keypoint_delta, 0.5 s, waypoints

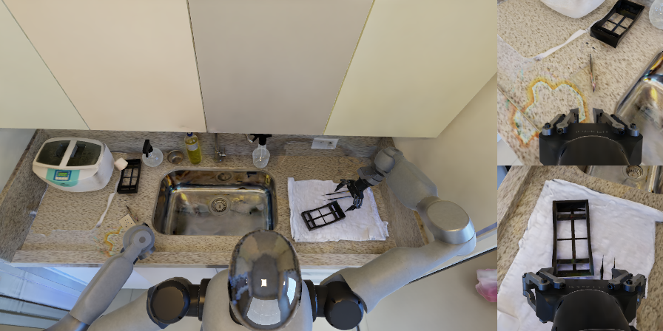R 429 1111 550, -39 92 -11, -29 0 96, 99. L -435 1132 419, -36 83 43, 76 0 65, 25. Camera 1183, 2 83 55, 100 -2 0

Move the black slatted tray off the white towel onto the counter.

R484499476505499492490499497 L500500500496500497503500503
